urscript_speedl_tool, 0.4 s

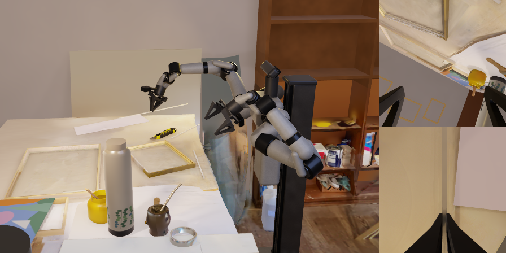R -201 738 2288, -37 89 -26, -59 -1 81, 4. L 89 596 1650, -76 64 -4, 39 41 -82, 89. Base. Camera 810, 0 34 94, 100 0 0

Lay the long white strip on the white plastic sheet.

speedl(in_tool([0.000, 0.000, 0.000, 0.00, 0.00, 0.00]), a=5) # right
rq_move(255) # right
speedl(in_tool([0.000, 0.000, 0.000, 0.00, 0.00, 0.00]), a=5) # left
rq_move(3) # left
set_base([0.049, -0.009, -0.026])
